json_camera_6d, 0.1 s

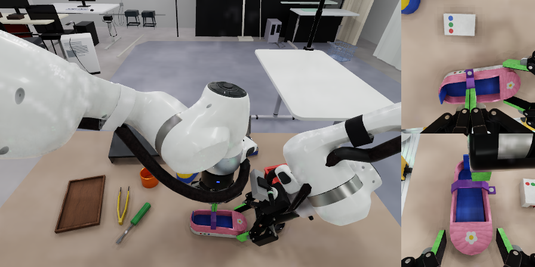R 106 252 617, -72 52 45, 4 -62 78, 78. L 37 193 592, -2 78 63, 100 4 -3, 0. Camera 599, 1 -79 -61
{"right": {"position": [0.106, 0.252, 0.617], "rotation": [-0.687, -0.588, -0.426, 0.043, -0.618, 0.785], "gripper": 0.078}, "left": {"position": [0.037, 0.193, 0.592], "rotation": [0.052, -0.627, 0.777, 0.999, 0.045, -0.030], "gripper": 0.000}}

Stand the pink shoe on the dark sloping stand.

{"right": {"position": [0.117, 0.242, 0.609], "rotation": [-0.688, -0.588, -0.426, 0.043, -0.618, 0.785], "gripper": 0.078}, "left": {"position": [0.038, 0.194, 0.592], "rotation": [0.160, -0.620, 0.768, 0.987, 0.102, -0.124], "gripper": 0.040}}
